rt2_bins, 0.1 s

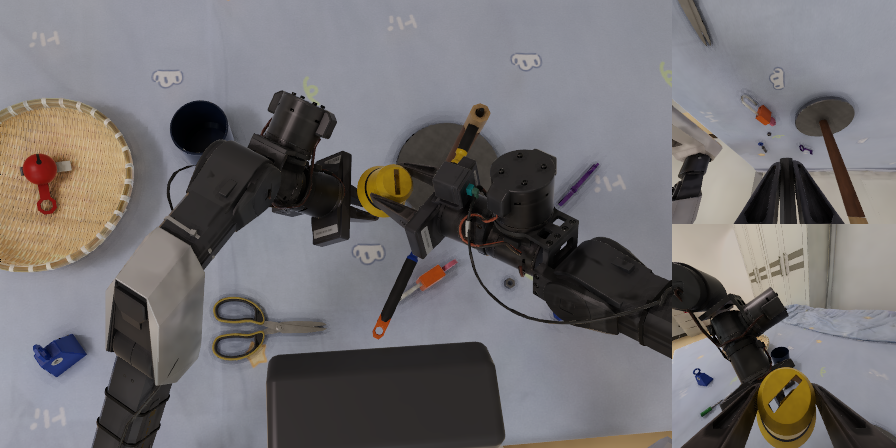R 382 -52 286, 55 68 -48, 71 -68 -15, 48. L 378 -29 185, -8 -69 -72, 100 -9 -2, 11. Camera 168 32 1002, 23 -2 -97, -8 -100 0

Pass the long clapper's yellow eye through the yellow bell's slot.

0 129 128 132 130 126 128 245 128 128 127 128 128 128 255
